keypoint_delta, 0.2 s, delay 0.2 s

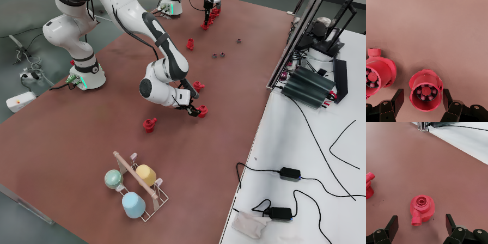R 110 761 669, 65 67 36, 48 1 -88, 77. L 237 799 1640, 0 100 -1, -8 -1 -100, 60. Camera 859, 5 80 60, 100 -6 0

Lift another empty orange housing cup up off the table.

R526530518497498506502499498 L502456481499499496500499505
